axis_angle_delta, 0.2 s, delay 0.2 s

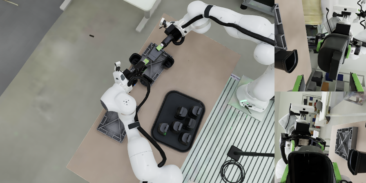R 643 -236 232, 27 96 -3, 12 -6 -99, 62. L 655 -132 237, -17 -96 -23, 2 -23 97, 71. Camera 465 289 1528, 11 -19 -97, -86 -51 0

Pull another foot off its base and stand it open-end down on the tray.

right position: -1.3 -0.1 0.1; rotation: 0.77 0.41 -0.50 12.7; gripper: 2.2
left position: -0.4 -1.8 0.4; rotation: -0.87 -0.22 -0.44 8.5; gripper: 7.0
